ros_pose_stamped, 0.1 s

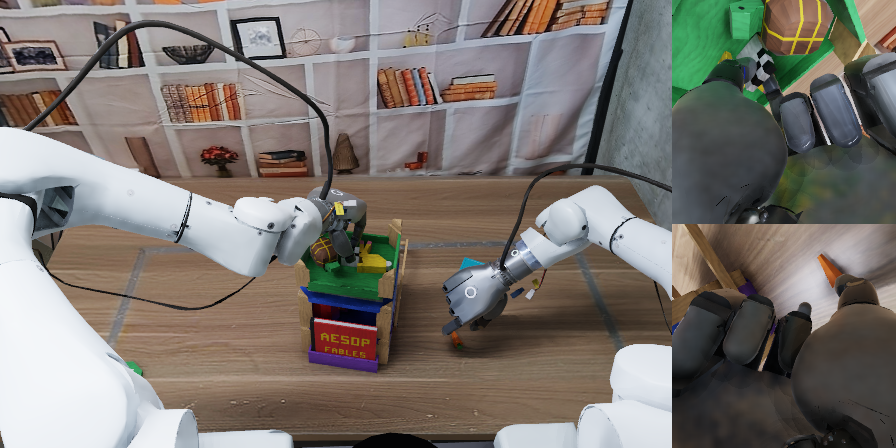R 480 -212 58, 34 2 -94, 7 -100 0, 33, tips -61 -143 232, -59 -185 231, -28 -136 138, -7 -141 132, 7 -152 120. L 520 2 236, 7 0 -100, 99 -12 7, 6, tips -58 159 216, -59 174 216, -32 148 126, -15 158 120, 5 162 111. Camera -182 47 963, 73 -2 -68, -4 -100 -1
right_pose: {position: {x: 0.4803, y: -0.2121, z: 0.0581}, orientation: {x: -0.984, y: -0.037, z: -0.172, w: 0.006}}
right_gripper: {position: 0.0326}
right_thumb: {thumb_x: -0.0611, thumb_y: -0.1426, thumb_z: 0.2316}
right_index: {index_x: -0.0593, index_y: -0.1849, index_z: 0.2310}
right_middle: {middle_x: -0.0281, middle_y: -0.1362, middle_z: 0.1377}
right_ring: {ring_x: -0.0068, ring_y: -0.1408, ring_z: 0.1325}
right_little: {little_x: 0.0068, little_y: -0.1522, little_z: 0.1204}
left_pose: {position: {x: 0.5199, y: 0.0021, z: 0.2358}, orientation: {x: 0.749, y: 0.662, z: 0.025, w: 0.025}}
left_gripper: {position: 0.0060}
left_thumb: {thumb_x: -0.0579, thumb_y: 0.1590, thumb_z: 0.2159}
left_index: {index_x: -0.0590, index_y: 0.1745, index_z: 0.2165}
left_middle: {middle_x: -0.0316, middle_y: 0.1480, middle_z: 0.1256}
left_ring: {ring_x: -0.0154, ring_y: 0.1576, ring_z: 0.1203}
left_little: {little_x: 0.0046, little_y: 0.1619, little_z: 0.1112}

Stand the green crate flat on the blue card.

right_pose: {position: {x: 0.4800, y: -0.2122, z: 0.0578}, orientation: {x: -0.984, y: -0.037, z: -0.172, w: 0.006}}
right_gripper: {position: 0.0337}
right_thumb: {thumb_x: -0.0612, thumb_y: -0.1429, thumb_z: 0.2316}
right_index: {index_x: -0.0592, index_y: -0.1847, index_z: 0.2309}
right_middle: {middle_x: -0.0282, middle_y: -0.1362, middle_z: 0.1376}
left_pose: {position: {x: 0.5209, y: 0.0020, z: 0.2348}, orientation: {x: 0.749, y: 0.662, z: 0.025, w: 0.026}}
left_gripper: {position: 0.0000}
left_thumb: {thumb_x: -0.0579, thumb_y: 0.1588, thumb_z: 0.2159}
left_index: {index_x: -0.0587, index_y: 0.1738, index_z: 0.2162}
left_middle: {middle_x: -0.0316, middle_y: 0.1480, middle_z: 0.1255}
left_ring: {ring_x: -0.0155, ring_y: 0.1577, ring_z: 0.1202}
